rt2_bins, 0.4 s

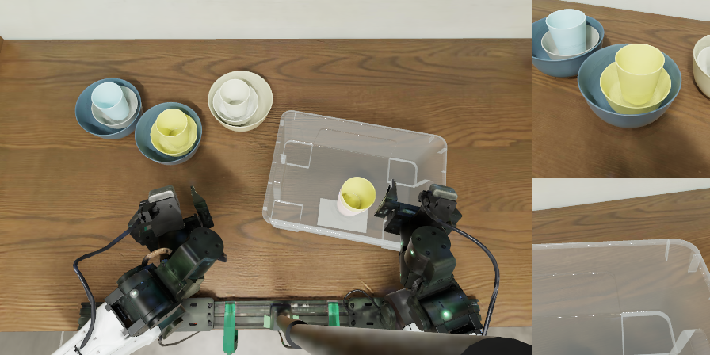R 234 -264 208, 92 -22 -32, -24 -97 -1, 92. L 215 222 218, 89 28 -37, 30 -95 0, 93. Camera 25 40 904, 32 -1 -95, 0 -100 1

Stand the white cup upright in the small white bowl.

0 128 128 128 128 128 128 0 128 128 128 128 128 128 1
